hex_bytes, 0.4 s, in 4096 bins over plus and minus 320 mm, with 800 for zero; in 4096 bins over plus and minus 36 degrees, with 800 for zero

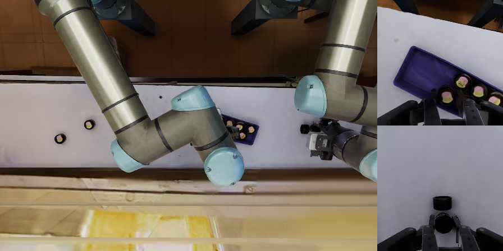R 371 824 -189, 0 100 0, 6 0 100, 29. L 59 813 -188, 0 100 0, 98 0 18, 33. Camera 848, -1 98 -21, 100 1 0

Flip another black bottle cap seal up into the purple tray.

79680679F8108217F2FFE7FE8007A87E280C7FF73C
